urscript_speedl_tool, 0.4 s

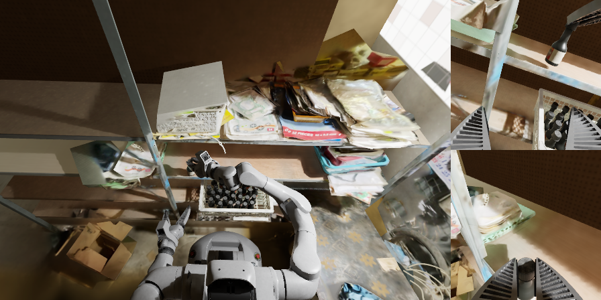R -160 929 651, -60 53 60, 71 0 70, 25. L -220 1071 441, 2 37 93, 95 -30 10, 118. Camera 1075, 2 79 62, 100 -3 0

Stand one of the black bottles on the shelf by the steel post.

speedl(in_tool([0.030, -0.021, 0.083, -0.13, 0.01, 0.08]), a=5) # right
rq_move(224) # right
speedl(in_tool([0.000, 0.000, 0.000, 0.00, 0.00, 0.00]), a=5) # left
rq_move(2) # left
